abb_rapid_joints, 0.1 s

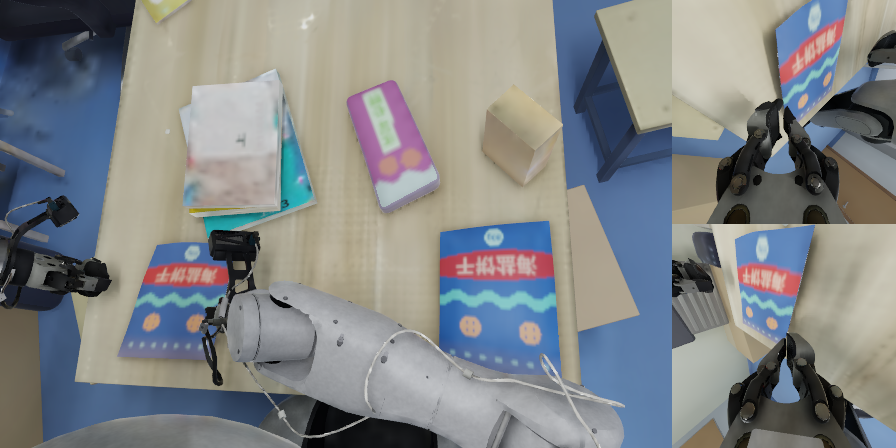R joints -56 -79 15 -96 -4 50 28, 237 181 73, 10 62 -78, 15 -78 -60, 0. L joints 72 -16 -47 -76 -9 -43 -57, 266 412 73, -3 -59 -80, -34 -75 57, 0. Camera 190 -177 869, 23 23 -94, 10 -97 -22
T_ROB_R: MoveAbsJ [-56.0,-79.2,14.7,-95.8,-4.4,49.5,28.3], vmax, fine, tool0;
T_ROB_R: g_MoveTo 0.0;
T_ROB_L: MoveAbsJ [72.3,-16.1,-47.0,-75.6,-9.2,-42.6,-56.6], vmax, fine, tool0;
T_ROB_L: g_MoveTo 0.0;

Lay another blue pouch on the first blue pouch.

T_ROB_R: MoveAbsJ [-56.2,-79.4,14.7,-95.6,-4.6,49.5,28.0], vmax, fine, tool0;
T_ROB_L: MoveAbsJ [72.4,-16.3,-46.8,-75.6,-9.1,-42.5,-56.4], vmax, fine, tool0;
